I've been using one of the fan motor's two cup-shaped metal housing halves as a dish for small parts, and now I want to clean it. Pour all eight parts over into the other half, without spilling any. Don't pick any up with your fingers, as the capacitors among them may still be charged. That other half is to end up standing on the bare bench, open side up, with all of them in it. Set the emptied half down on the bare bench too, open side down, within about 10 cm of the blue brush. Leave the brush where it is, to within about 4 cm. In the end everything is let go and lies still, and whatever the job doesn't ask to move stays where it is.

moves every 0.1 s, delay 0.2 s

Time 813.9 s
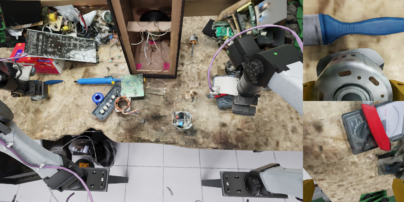C565 R566639314520596517520479596086 L358672342497596527600501507073

L500524491495496499490
L500521491495496499490
L499512494497497500490
L498503498
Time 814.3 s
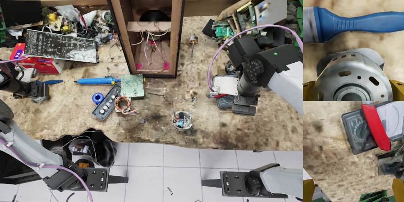C565 R566639314520596517520479596086 L358676340498597525600500508073

L498499501
hold
hold
L500499500500501500520
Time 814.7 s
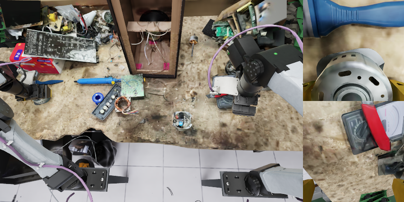C565 R566639314520596517520479596086 L358678339497597523599500510073

L500499500500501500520
L500499500500501500518
hold
hold
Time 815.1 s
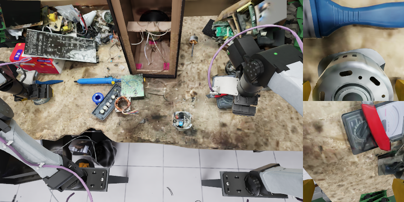C565 R566639314520596517520479596086 L358678340497597523599501511091

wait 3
L501490498
L502482495
L503461489502500500500
L504440485504501501500
L506421481508501502500
L509415479511502502500
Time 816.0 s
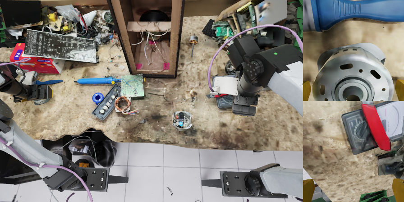C565 R566639314520596517520479596086 L358676337497598522599500511091

L513428479511502500500
L517443480511503499500
L517466487507504497500
L516483493504504496500
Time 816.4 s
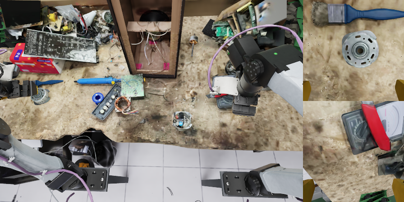C565 R566639314520596517520479596086 L356653331491594532599505514091

L514493498502504496500
L512495499502503497500
L511495500502503497500
L510495500502502498500
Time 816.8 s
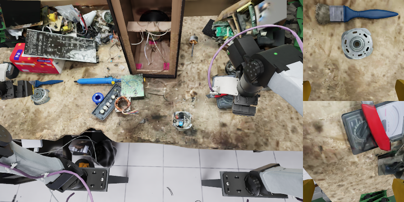C565 R566639314520596517520479596086 L358648329493594534599503513091

L508494500502502498500
L506493500
L504494501
L501496501
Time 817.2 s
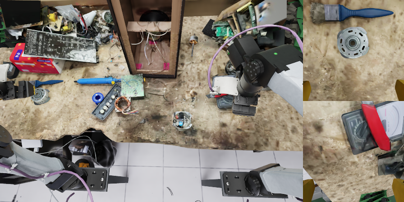C565 R566639314520596517520479596086 L360648328496594535599500511091

hold
hold
hold
hold
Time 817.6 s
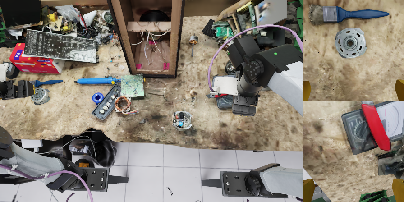C565 R566639314520596517520479596086 L360647328496593536599500511091

hold
hold
hold
hold
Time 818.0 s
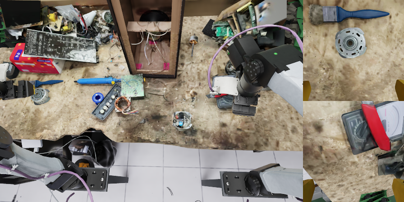C565 R566639314520596517520479596086 L360647328496593536599500511091

hold
hold
hold
hold
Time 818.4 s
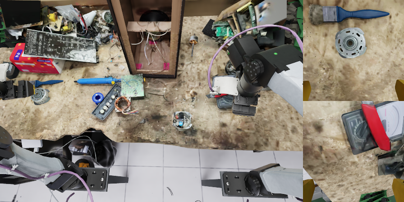C565 R566639314520596517520479596086 L360647328496593536599500511091

hold
hold
hold
hold
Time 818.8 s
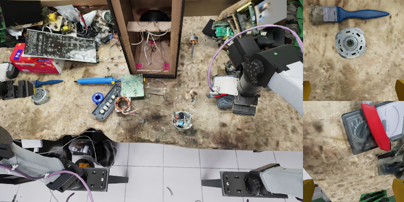C565 R566639314520596517520479596086 L360647328496593536599500511091

done
